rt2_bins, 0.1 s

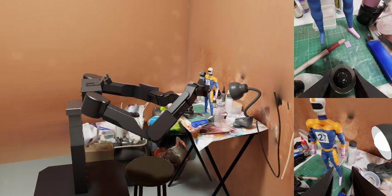R 779 -169 218, 78 58 -23, 60 -80 1, 31. L 723 -70 40, 77 -8 -64, -11 -99 -1, 34. Base. Camera 85 -1721 771, 19 92 -34, 98 -21 0

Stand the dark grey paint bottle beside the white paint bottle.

0 128 128 128 128 128 128 174 128 128 128 128 128 128 196 128 128 128
